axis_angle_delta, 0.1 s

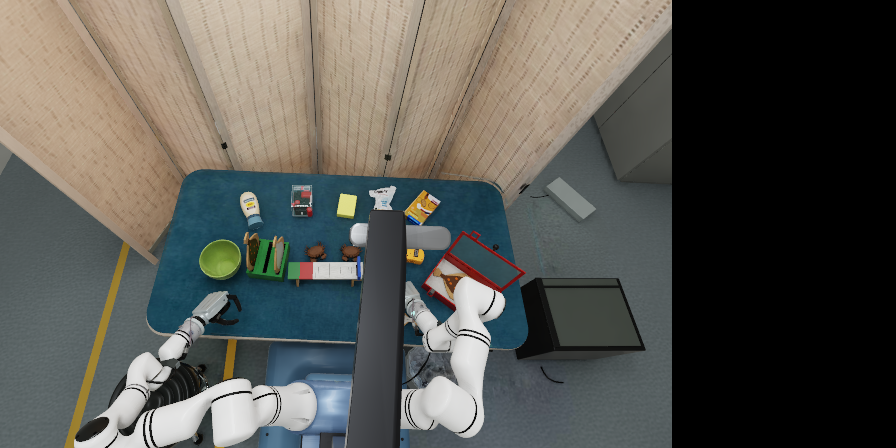R 320 -193 20, -33 43 -84, 94 22 -25, 53, tips -32 68 138, -36 135 137, -30 80 72, -46 84 67, -64 89 60. L 256 331 137, -14 -85 -50, 98 -6 -16, 24, tips 34 81 133, 39 121 132, 32 81 71, 49 85 65, 66 90 57. Camera 4 31 1297, 45 -1 -89, 2 -100 2

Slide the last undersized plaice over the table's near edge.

right position: -2.4 0.1 -0.1; rotation: 0.53 0.84 -0.09 0.4; gripper: 6.0; thumb: 0.0 0.0 0.0; index: 0.0 -0.1 0.0; middle: 0.0 0.0 0.0
left position: 0.0 0.0 0.0; rotation: -0.47 0.83 -0.31 0.1; gripper: 3.0; thumb: 0.0 0.1 0.0; index: 0.0 -0.1 0.0; middle: 0.0 0.0 0.0
